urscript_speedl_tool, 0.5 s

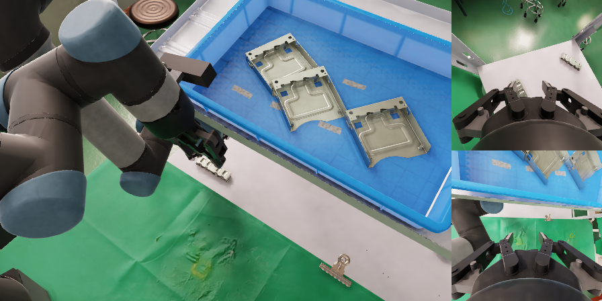R -39 516 374, 37 93 8, 78 -26 -57, 59. L -49 882 661, -1 87 49, 85 -25 47, 60. Camera 846, 0 80 59, 100 0 0

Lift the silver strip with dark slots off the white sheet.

speedl(in_tool([0.008, 0.003, 0.020, -0.02, 0.06, -0.16]), a=5) # right
rq_move(78) # right
speedl(in_tool([-0.033, -0.002, 0.012, 0.22, -0.18, -0.24]), a=5) # left
rq_move(75) # left
